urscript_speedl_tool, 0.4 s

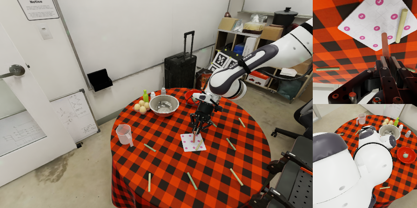R 181 621 528, -37 81 -45, 74 -4 -67, 10. Camera 709, -3 62 78, 100 4 0

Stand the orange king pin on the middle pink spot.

speedl(in_tool([0.007, -0.001, 0.012, 0.00, 0.00, 0.00]), a=5)
rq_move(255)
